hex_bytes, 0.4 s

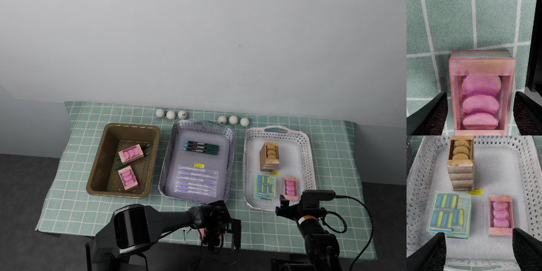R 301 815 223, 0 71 71, 100 1 -1, 61. L 47 956 149, -1 100 -1, -10 -1 -99, 61. Camera 980, 1 87 49, 100 -2 0

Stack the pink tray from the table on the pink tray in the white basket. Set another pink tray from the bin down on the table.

8008008008008008006007E07F668481480F7FD5D8
